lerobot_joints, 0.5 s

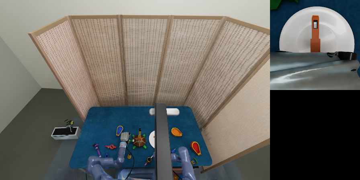R joints 55 -111 27 -87 -3 102 -69, 442 -177 62, 11 27 -96, 96 -28 4, 19, tips -32 86 129, -30 128 130, -28 83 92, -42 84 79, -72 97 93. L joints -36 -105 -25 -98 34 68 60, 415 156 77, 2 -49 -87, 100 2 2, 30, tips 17 81 124, 15 133 127, 15 85 84, 29 85 71, 58 99 87. Camera -56 73 1302, 70 4 -72, 5 -100 0
{"right_j1.pos": 55.4, "right_j2.pos": -111.1, "right_j3.pos": 26.6, "right_j4.pos": -86.8, "right_j5.pos": -2.7, "right_j6.pos": 101.8, "right_j7.pos": -68.7, "right_grip.pos": 21, "right_thumb_x.pos": -32.2, "right_thumb_y.pos": 85.6, "right_thumb_z.pos": 129.1, "right_index_x.pos": -30.4, "right_index_y.pos": 127.7, "right_index_z.pos": 130.1, "right_middle_x.pos": -27.8, "right_middle_y.pos": 83.4, "right_middle_z.pos": 92.0, "right_ring_x.pos": -41.9, "right_ring_y.pos": 84.1, "right_ring_z.pos": 78.6, "right_little_x.pos": -71.6, "right_little_y.pos": 97.5, "right_little_z.pos": 92.6, "left_j1.pos": -35.8, "left_j2.pos": -105.4, "left_j3.pos": -25.2, "left_j4.pos": -98.3, "left_j5.pos": 34.1, "left_j6.pos": 68.0, "left_j7.pos": 60.3, "left_grip.pos": 32, "left_thumb_x.pos": 16.8, "left_thumb_y.pos": 81.4, "left_thumb_z.pos": 123.6, "left_index_x.pos": 14.7, "left_index_y.pos": 133.3, "left_index_z.pos": 126.6, "left_middle_x.pos": 14.9, "left_middle_y.pos": 84.8, "left_middle_z.pos": 84.3, "left_ring_x.pos": 29.2, "left_ring_y.pos": 85.0, "left_ring_z.pos": 71.0, "left_little_x.pos": 57.8, "left_little_y.pos": 98.8, "left_little_z.pos": 87.3}

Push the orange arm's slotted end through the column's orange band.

{"right_j1.pos": 60.6, "right_j2.pos": -111.0, "right_j3.pos": 24.9, "right_j4.pos": -88.8, "right_j5.pos": -4.4, "right_j6.pos": 94.8, "right_j7.pos": -71.9, "right_grip.pos": 0, "right_thumb_x.pos": -32.3, "right_thumb_y.pos": 85.3, "right_thumb_z.pos": 129.2, "right_index_x.pos": -30.4, "right_index_y.pos": 127.7, "right_index_z.pos": 130.1, "right_middle_x.pos": -27.8, "right_middle_y.pos": 83.4, "right_middle_z.pos": 92.0, "right_ring_x.pos": -41.9, "right_ring_y.pos": 84.1, "right_ring_z.pos": 78.6, "right_little_x.pos": -71.6, "right_little_y.pos": 97.5, "right_little_z.pos": 92.6, "left_j1.pos": -35.8, "left_j2.pos": -105.4, "left_j3.pos": -25.2, "left_j4.pos": -98.3, "left_j5.pos": 34.1, "left_j6.pos": 68.0, "left_j7.pos": 60.3, "left_grip.pos": 38, "left_thumb_x.pos": 16.7, "left_thumb_y.pos": 81.5, "left_thumb_z.pos": 123.6, "left_index_x.pos": 14.6, "left_index_y.pos": 133.0, "left_index_z.pos": 126.5, "left_middle_x.pos": 14.9, "left_middle_y.pos": 84.8, "left_middle_z.pos": 84.3, "left_ring_x.pos": 29.2, "left_ring_y.pos": 85.0, "left_ring_z.pos": 71.0, "left_little_x.pos": 57.8, "left_little_y.pos": 98.7, "left_little_z.pos": 87.2}
